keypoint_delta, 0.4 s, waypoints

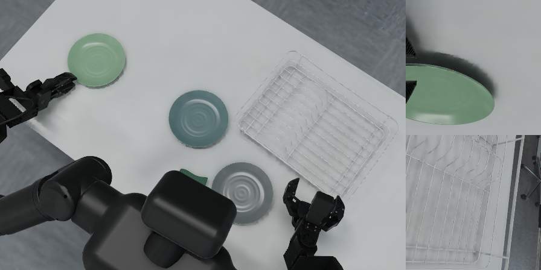R 314 1266 200, 34 60 72, 91 0 -42, 108. L -417 1394 558, 54 59 60, 39 -81 44, 25. Camera 1433, 0 96 26, 100 0 0

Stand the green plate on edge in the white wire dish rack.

L509511512496508495504490504
